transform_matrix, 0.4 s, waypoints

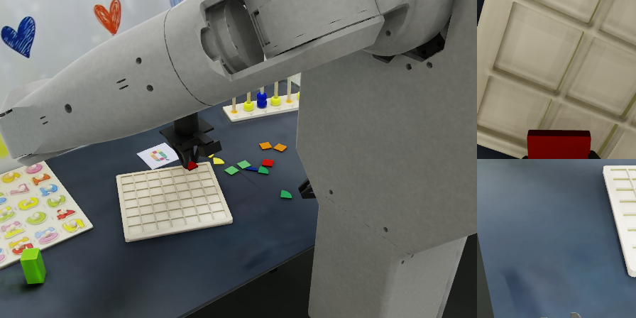R 190 -5 118, 38 86 -33, 91 -41 -1, 10. L 520 38 22, 1 -1 -100, 2 100 -1, 24. Camera -370 612 779, 63 -51 -58, -63 -78 0
right matrix: 0.145 0.913 0.382 0.190 0.302 -0.408 0.862 -0.005 0.942 -0.009 -0.334 0.118; gripper: 0.010
left matrix: -1.000 0.022 0.013 0.520 0.021 1.000 -0.015 0.038 -0.013 -0.015 -1.000 0.022; gripper: 0.024

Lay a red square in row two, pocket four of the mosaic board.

right matrix: 0.144 0.913 0.381 0.190 0.302 -0.407 0.862 -0.005 0.942 -0.009 -0.335 0.118
left matrix: -0.989 0.149 -0.004 0.515 0.149 0.989 -0.012 0.052 0.002 -0.012 -1.000 0.051; gripper: 0.020
